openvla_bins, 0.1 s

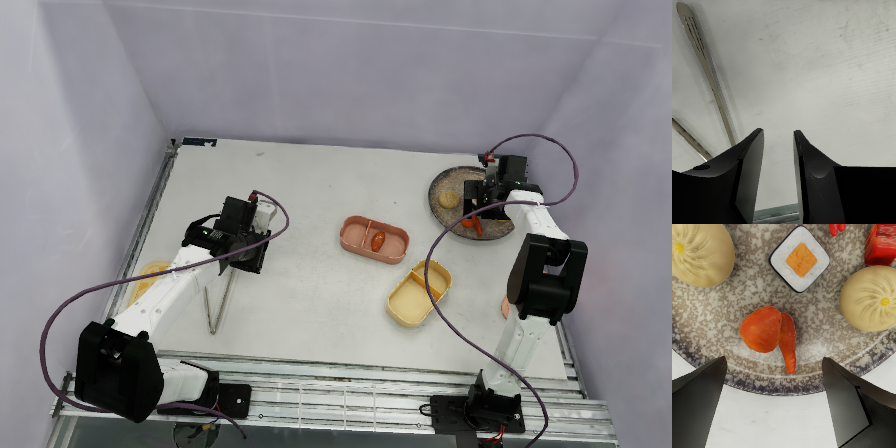R 401 -28 1078, 2 -1 100, 100 3 -2, 77. L -196 90 921, 13 7 99, 95 27 -15, 25. Camera 950, 3 -54 -84

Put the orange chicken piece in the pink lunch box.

128 128 128 128 128 128 237 128 128 128 128 128 128 79
